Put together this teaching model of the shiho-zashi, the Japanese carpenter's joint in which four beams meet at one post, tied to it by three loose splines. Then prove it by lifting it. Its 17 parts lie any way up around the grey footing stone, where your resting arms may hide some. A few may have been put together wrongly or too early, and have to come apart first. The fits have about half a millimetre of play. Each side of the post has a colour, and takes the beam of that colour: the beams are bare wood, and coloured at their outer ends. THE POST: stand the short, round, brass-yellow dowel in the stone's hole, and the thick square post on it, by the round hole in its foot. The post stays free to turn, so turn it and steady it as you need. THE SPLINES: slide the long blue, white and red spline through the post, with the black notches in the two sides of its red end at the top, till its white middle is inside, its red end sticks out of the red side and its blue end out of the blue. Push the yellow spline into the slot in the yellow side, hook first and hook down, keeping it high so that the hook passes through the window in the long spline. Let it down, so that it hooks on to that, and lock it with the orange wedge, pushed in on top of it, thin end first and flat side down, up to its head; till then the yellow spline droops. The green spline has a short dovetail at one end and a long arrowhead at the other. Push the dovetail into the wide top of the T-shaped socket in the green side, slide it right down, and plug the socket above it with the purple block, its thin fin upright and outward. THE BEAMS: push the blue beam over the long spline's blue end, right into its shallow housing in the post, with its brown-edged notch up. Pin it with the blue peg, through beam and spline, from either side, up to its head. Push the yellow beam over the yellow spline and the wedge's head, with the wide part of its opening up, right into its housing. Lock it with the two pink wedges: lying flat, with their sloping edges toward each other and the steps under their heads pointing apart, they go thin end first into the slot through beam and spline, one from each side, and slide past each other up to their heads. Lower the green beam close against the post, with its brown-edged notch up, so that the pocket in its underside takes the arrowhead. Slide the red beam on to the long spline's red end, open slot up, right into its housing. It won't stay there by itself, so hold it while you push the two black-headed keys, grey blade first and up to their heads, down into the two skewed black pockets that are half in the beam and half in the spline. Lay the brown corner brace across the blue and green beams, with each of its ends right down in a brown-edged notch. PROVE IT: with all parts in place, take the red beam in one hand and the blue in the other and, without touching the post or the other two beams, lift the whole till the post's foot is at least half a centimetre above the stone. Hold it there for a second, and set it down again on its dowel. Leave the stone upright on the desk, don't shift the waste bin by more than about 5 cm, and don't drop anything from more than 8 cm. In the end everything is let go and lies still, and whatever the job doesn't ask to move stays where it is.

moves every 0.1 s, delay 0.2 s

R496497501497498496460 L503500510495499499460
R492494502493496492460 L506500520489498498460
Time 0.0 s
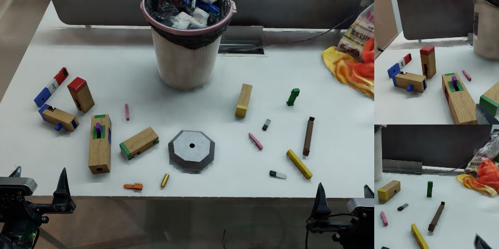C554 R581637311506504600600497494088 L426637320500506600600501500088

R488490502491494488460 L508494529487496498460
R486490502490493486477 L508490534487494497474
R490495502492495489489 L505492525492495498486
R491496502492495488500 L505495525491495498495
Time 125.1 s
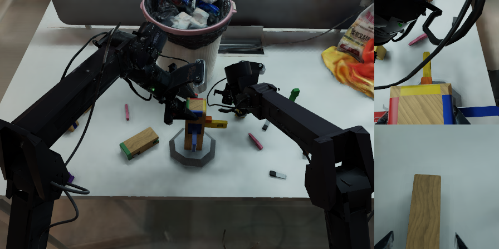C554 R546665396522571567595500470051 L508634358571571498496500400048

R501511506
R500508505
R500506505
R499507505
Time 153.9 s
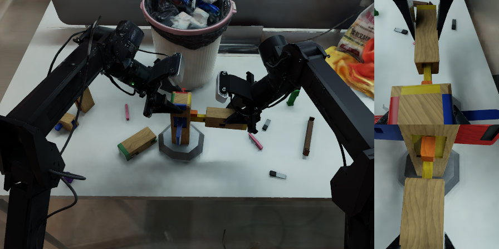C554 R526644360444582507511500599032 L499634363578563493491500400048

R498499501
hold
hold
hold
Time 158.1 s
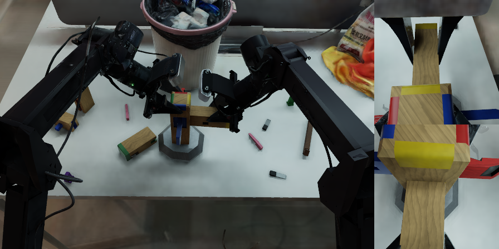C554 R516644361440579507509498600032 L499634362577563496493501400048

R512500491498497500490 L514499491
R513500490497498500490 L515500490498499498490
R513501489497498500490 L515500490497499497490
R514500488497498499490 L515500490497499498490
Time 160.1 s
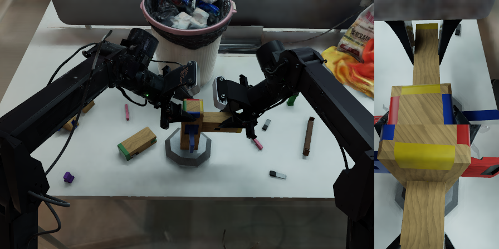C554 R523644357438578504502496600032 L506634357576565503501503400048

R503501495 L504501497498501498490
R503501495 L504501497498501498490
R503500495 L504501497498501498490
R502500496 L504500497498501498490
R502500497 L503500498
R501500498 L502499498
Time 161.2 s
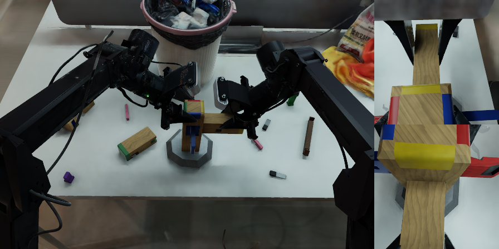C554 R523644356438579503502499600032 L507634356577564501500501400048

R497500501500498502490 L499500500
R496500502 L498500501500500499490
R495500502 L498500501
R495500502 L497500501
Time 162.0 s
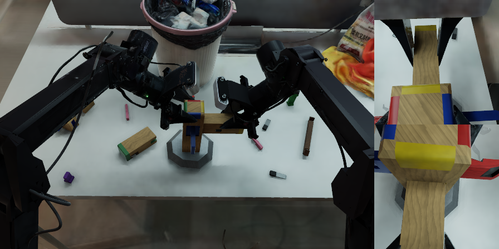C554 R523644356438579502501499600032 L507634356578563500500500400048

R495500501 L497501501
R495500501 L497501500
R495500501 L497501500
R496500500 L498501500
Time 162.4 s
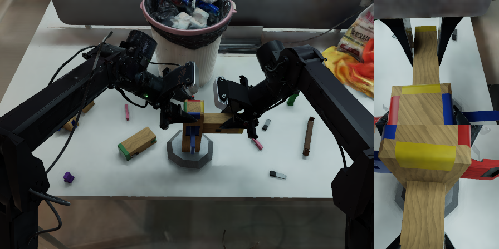C554 R523644356438579502501499600032 L506634356579562500500500400048

R496500500 L498501500
R496500500
R497500501 L498501500
R497500501
R497500501
R497500501
R498500501
R498499501
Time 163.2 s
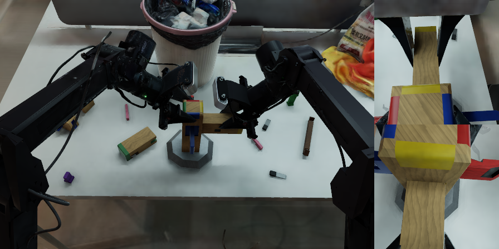C554 R523644356438578501501499600032 L506634356579562500500500400048

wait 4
R500500500
R501500500501499502490 L500500500
R501500500501499502528 L500500500500500500528
R501500500501500501528 L500500500500500500528
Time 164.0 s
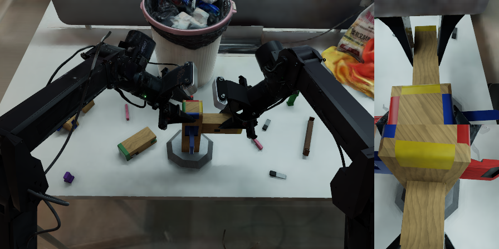C554 R522644356437578501501499600032 L506634356578562500500500400048

R508503503501501496520 L500499501500500499520
R522508509502505491500 L497499504
R525508510502506490500 L497499503
R520510508501505490500 L498499502
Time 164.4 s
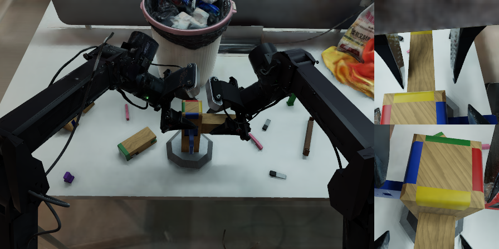C554 R516642354430571497496499600058 L507634355578563499499499400074

R512506505501502493500 L500498501
R508503503501501495500 L501498501
R506504502501501497500
R510490501 L492487500
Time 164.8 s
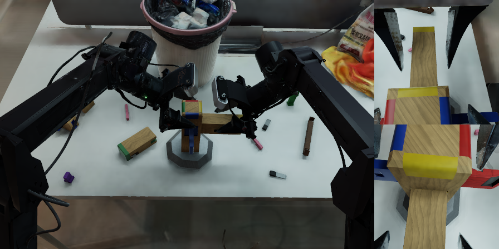C554 R521643356434575500499499600058 L506634356578563499500499400074

R515474501 L483476499
R503468492503500503465 L479477500499495501500
R488474482505499505465 L480484500498491502500
R476477480506498507477 L483489502498489503500
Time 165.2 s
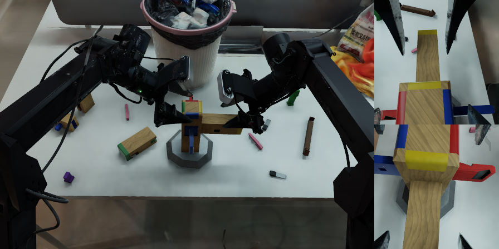C554 R525638356436577503500497600052 L503630357578562501501500400074

R472475482508498509495 L484494505497488503460
R472478481507498509500 L485496506497487503460
R471478479508498509500 L484497507497485503467
R479484487505499507500 L490497505499490503487
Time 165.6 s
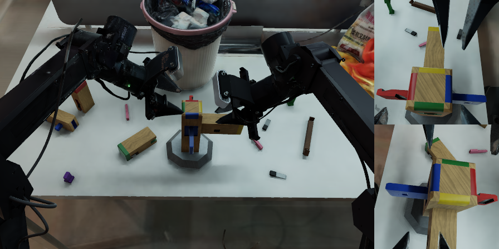C554 R518630349431572507498489599024 L497625358577563508513497401052

R480484487506499507500 L490496506499490502500
R477484483506499508500 L488497506498488503500
R471479478508498509500 L485495507498485503500
R480483488506499507500 L490496506499489502500
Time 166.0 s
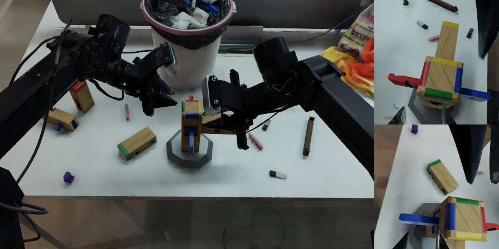C554 R510625342426567511497481598024 L494625359574566515526494404029

R480486490506499507500 L490497506499489502500
R476487487507500508500 L487499507499488503500
R468482481509499511500 L485497508499486503500
R478484490507500508500 L489497506499490502500
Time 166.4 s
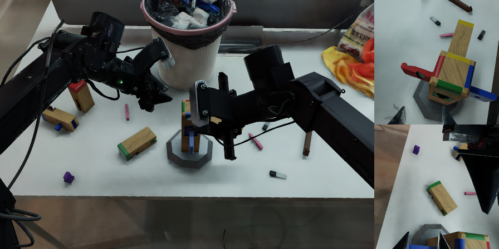C554 R501620336421559514497473596024 L490624361570568523539492408029

R476489495508501509500 L488498507499488502500
R470492495510502511500 L486500508498485503500
R467491493510501512500 L485499509499485503500
R467492501511503514500 L484500510498484503500
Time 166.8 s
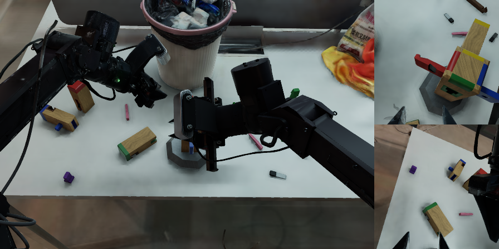C554 R492617330415550518499464593024 L487623363565570531551491414029

R465498507512505515500 L482502512498483503500
R470499507510505512500 L485502510498485503500
R472506512510506512500 L485504511499485503500
R473510516511507513500 L484506512498484503500
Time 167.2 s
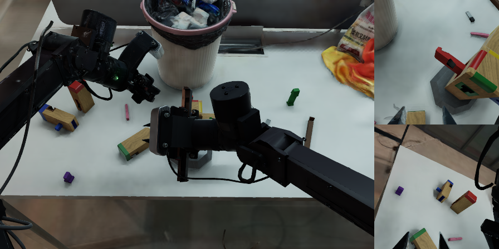C554 R479618329410535525506453588024 L482624366556573539565490425029

R476513515509507512500 L485506511499485503500
R480514516510508512500 L485509512498484503500
R482515518512509514500 L484512513498483504500
R485518517510508512500 L485512512498485503500
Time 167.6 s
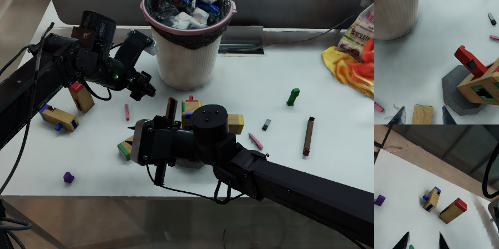C554 R470625333408521534518445581024 L478626370547576546577490437029

R489518516510508512500 L485516513498484503500
R492518517512510513500 L484519514498483503500
R494518514510509511500 L485518513498485504500
R497520513511509512500 L484521513497483504500
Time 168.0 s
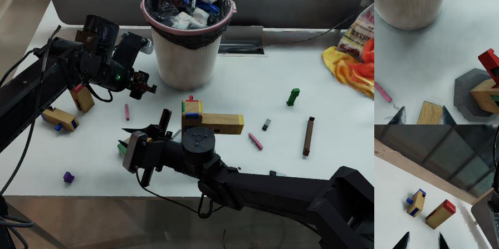C554 R465635339410506544532438572024 L473631373536578551587490452029

R499520513514510514500 L482525515497481504500
R501513509510508510500 L485519512499485503500
R501505505509507509500 L485522512498485503500
R499500504511506510500 L483525514498482503500
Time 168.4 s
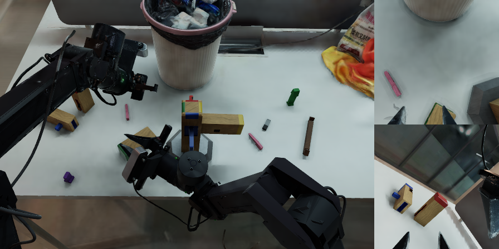C554 R464647344416491553545435561024 L469639378524582553595492470029

R500505502507505507500 L479532516497478504500
R501500501504503504500 L479530513498479504500
R501490501503502504500 L483520510499484504500
R501494500502501502500 L485515509500487504500
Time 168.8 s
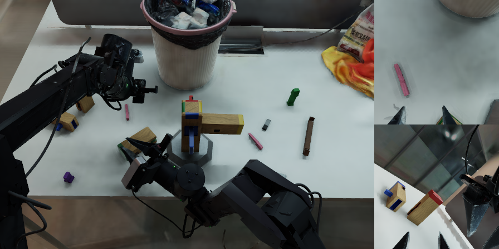C554 R463651345419481556552433553024 L465649382511585552599493490029

R501497500 L486514508500488503500
R501498500 L487512507500488503500
R501498500 L488509506500490503500
L490506505500492503500
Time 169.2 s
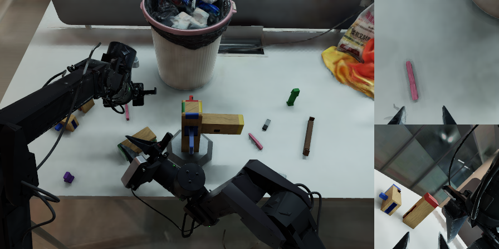C554 R463649345420479556554433551024 L461656384502586551600495504029

L490506504500493504500
L490506503500493504500
L490506503499493504500
L490505503499493503500
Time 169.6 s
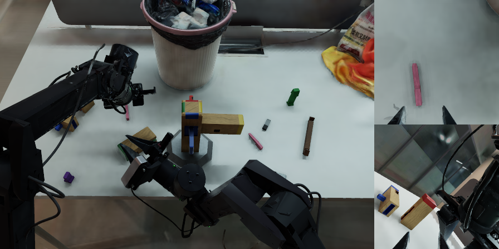C554 R464648345421478556555433551024 L459659386497586551599496512029

L490505502499493503500
L490504501500495504500
L492501501500497504500
L494500500500498503500
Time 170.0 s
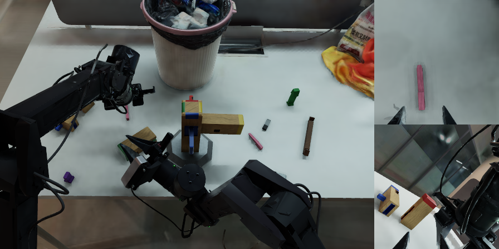C554 R464649345421478557555433550024 L458661387494587549598497517029

L494500500500498503500
L494500500500498503500
L494500500500498503500
L495500500
L497500500
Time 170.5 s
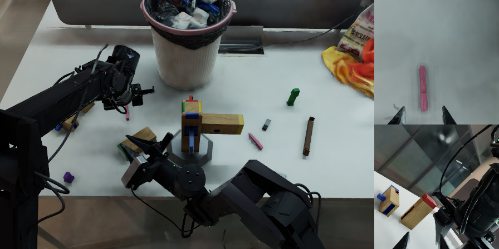C554 R464649345421478557555433550024 L457662387492587549598498519029

hold
hold
hold
hold
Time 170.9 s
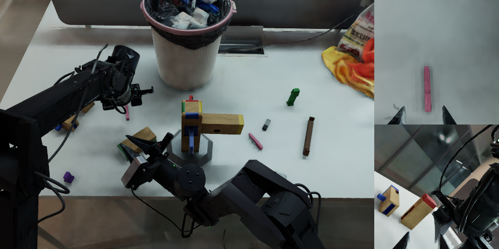C554 R464649345421478557555433550024 L456662387490587549598500520029

L499511504
L498520508
L498518507
L499515506
L500513507
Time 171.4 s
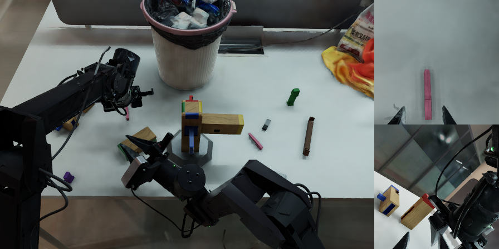C554 R464649345421478557555433550024 L456666388490587548598500520029

L500514506
L500513505
L501509504
L502508504
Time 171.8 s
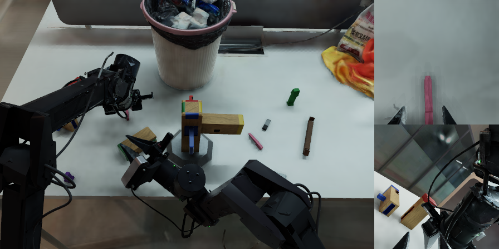C554 R464649345421478557555433550024 L455671390489587549598501521029

L501507504
L501508503
L501507504
L502506503
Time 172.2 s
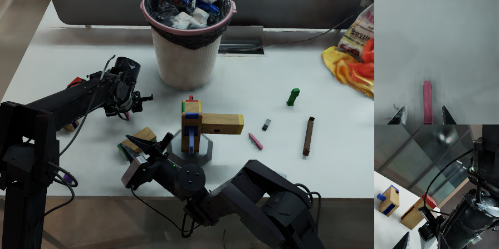C554 R464649345421478557555433550024 L455674391489587549598501521029

L502504502
L503500502
L503500501
L503500501
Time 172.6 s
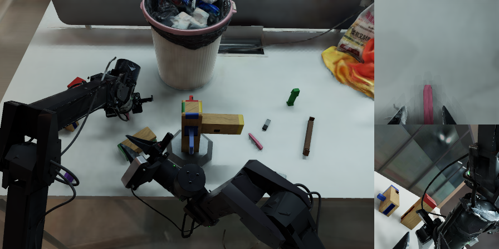C554 R464649345421478557555433550024 L454676392489587549598501521029

L502500501500501499471
L501500500500500500471
L501500500500500500484
L500500500500500500494
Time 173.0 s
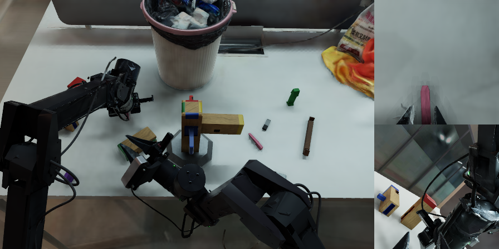C554 R464649345421478557555433550024 L455676392490587549598500520011

L499500500500500500494
L500500500500500500494
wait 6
L500486497500500498494
L500473495499499496494
L500469486497498489494
L499472480496496484494
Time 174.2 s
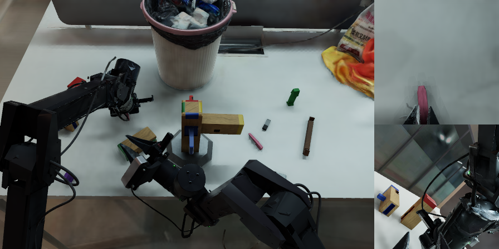C554 R464649345421478557555433550024 L455675391491587548598499520007

L498482474493496481494
L500487472492496480494
L502487472493496479494
L503485473494496479494
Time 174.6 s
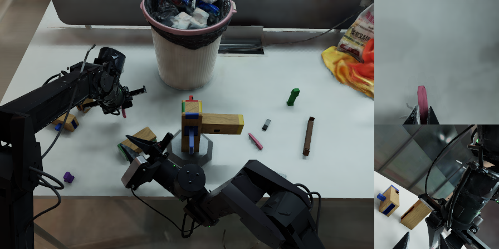C554 R464649345421478557555433550024 L454666385506590543595482525007

L503485474494496479494
L502485473493496479494
L502485473493496479494
L503484473493496479494
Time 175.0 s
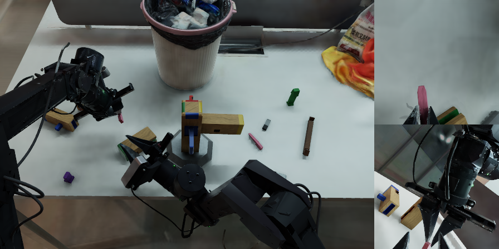C554 R464649345421478557555433550024 L454661376526590536587462533007

L504485473493496480494
L504486475494497481494
L504489482496498486494
L503490485496498488494
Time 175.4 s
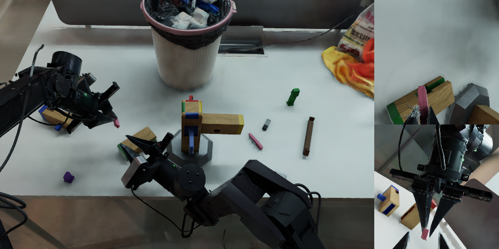C554 R464649345421478557555433550024 L453656367545584531573446542007

L503491486497498490494
L503492487497499490494
L503493489497499491494
L503494492498499493494
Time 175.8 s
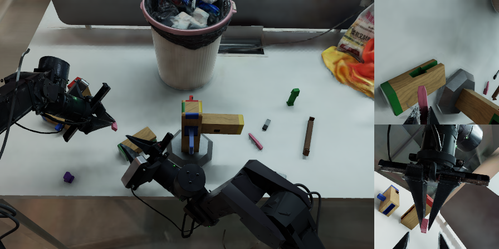C554 R464649345421478557555433550024 L453653362554579529564439547007

L503493491498499494494
L503493491498500493494
L502493490498499492494
L502494491498500494494
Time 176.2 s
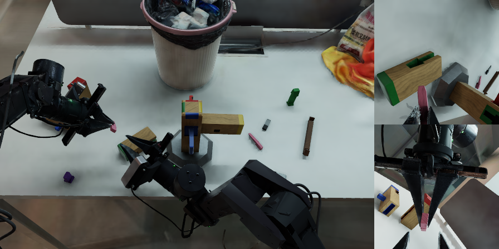C554 R464649345421478557555433550024 L453652360559576528559436549007

L503495495499500496494
L503496497
L503496497
L503496497
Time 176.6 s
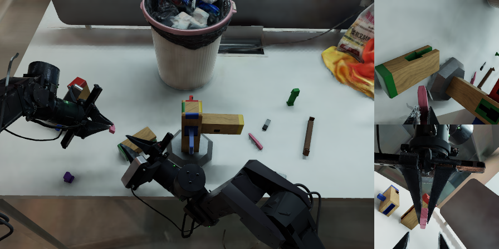C554 R464649345421478557555433550024 L453651358562573527556434551007

L502497497
L502498498
L501499498
hold
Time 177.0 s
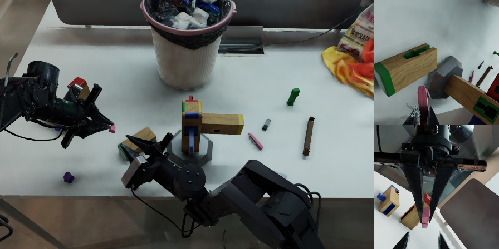C554 R464649345421478557555433550024 L454650358563572527555433550007

hold
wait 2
R493499505499500500500
R487498509498500500500
R488501508
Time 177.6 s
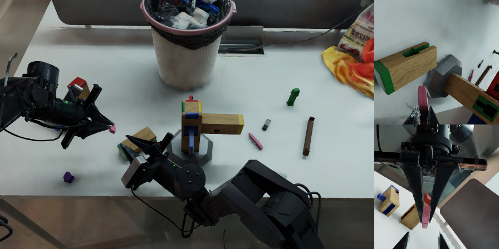C554 R463648345421478556555433550024 L454650357564572527554433551007

R490503507
R490503507
R491501507
R492501505
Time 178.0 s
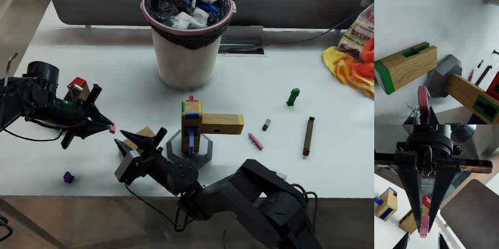C554 R459647348421478557555434551024 L454650357564572527554433551007

R493501504498500500500
R494501504
R493501505
R494501505
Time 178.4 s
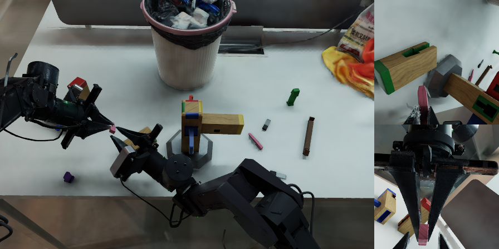C554 R457647350421478557555434551024 L454650357564572527554433551007

R496502503
R498502502
R499502501
hold
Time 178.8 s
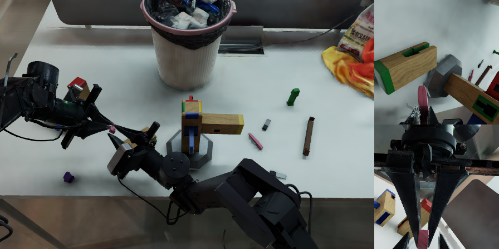C554 R455647352421478557555434551024 L454650357564572527554433551007

R499501500499500500477
R499501501499500500477
R499501500499500500489
R499501500499500500493
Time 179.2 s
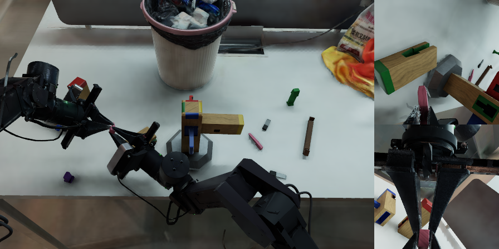C554 R455647352421478557555434551009 L454650357564572527554433551007

R500501500499500500493
R500501500500500500493
hold
hold
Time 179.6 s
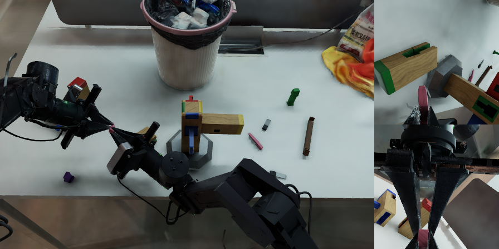C554 R455647352421478557555435552007 L454650358564572527554433551007

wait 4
R512494495502500498494
R524488491504500496494
R532483488505500495494 L497499503501499501528
R535480487507501496494 L489502508503497505528
R535477488507502497493 L485504509503496506520
R532474484508500498493 L504500498
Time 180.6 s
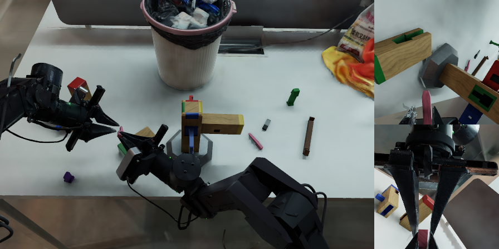C554 R463646348419483557551431551007 L455650357566571525553432551021

R532476482508499498493 L508499496499503498500
R531480482507499497493 L506499496499502498500
R531481481507500497493 L499492494
R532482479507500497493 L493485491500501501500
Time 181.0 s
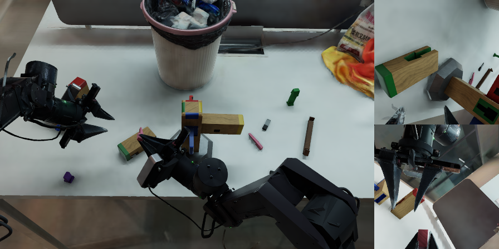C554 R476640342419484557547425546007 L453650358562573528555433551033

R532484480507500497493 L490480490
R531486479508499497493 L498482491504501506500
R531489478508499496493 L507486492505501510500
R531490477508499496493 L512487493506501513500
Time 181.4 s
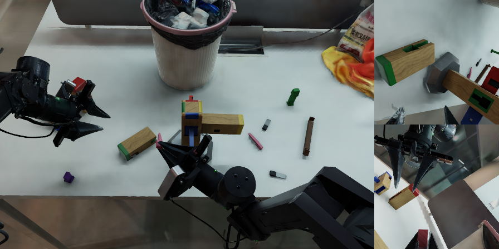C554 R487636334419486557543420541007 L451644356562573529556433549033

R531492477509499496493 L510489495506500513539
R531495477509499495493 L508490496506499514539
R530496477509499494493 L508490497507499513526
R531500480512499491493 L511488498508499515507
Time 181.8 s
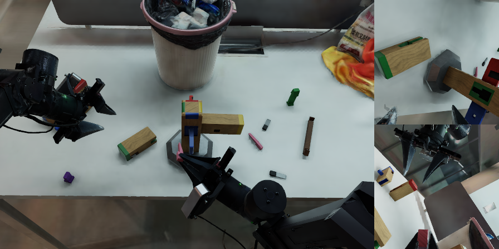C554 R499635325418487555537414536007 L455638353552578534566438542055

R532506483514499488493 L513486498509500517500
R521505489511499492493 L509490500507499513500
R513507500512498491493 L510490502507499514500
R513509510514498489494 L514489503508500517500
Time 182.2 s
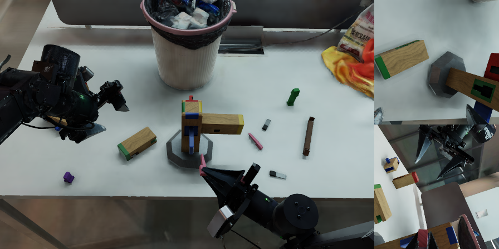C554 R511637319416491554526407526007 L461633351539582541577446534071

R513512521515497486494 L524486504510503519500
R511513527515496486494 L526489505510503519500
R506510518509497491494 L514496505506501513500
R507507510507498493494 L515498505506501513500
